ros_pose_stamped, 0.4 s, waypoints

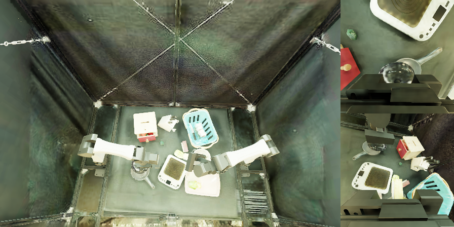R -20 -123 173, 41 58 -70, 91 -25 33, 30. L -31 214 89, 0 0 -100, -100 0 0, 21. Camera -238 15 1235, 43 0 -90, 0 -100 0
right_pose: {position: {x: -0.0197, y: -0.1230, z: 0.1729}, orientation: {x: -0.694, y: -0.608, z: -0.376, w: 0.089}}
right_gripper: {position: 0.0297}
left_pose: {position: {x: -0.0307, y: 0.2142, z: 0.0888}, orientation: {x: 0.705, y: -0.709, z: 0.000, w: 0.003}}
left_gripper: {position: 0.0208}

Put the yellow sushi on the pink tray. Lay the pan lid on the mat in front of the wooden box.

right_pose: {position: {x: -0.0977, y: -0.2466, z: 0.1753}, orientation: {x: -0.670, y: -0.637, z: -0.355, w: 0.140}}
right_gripper: {position: 0.0000}
left_pose: {position: {x: 0.0334, y: 0.2385, z: 0.0845}, orientation: {x: 0.712, y: -0.702, z: -0.011, w: -0.009}}
left_gripper: {position: 0.0000}
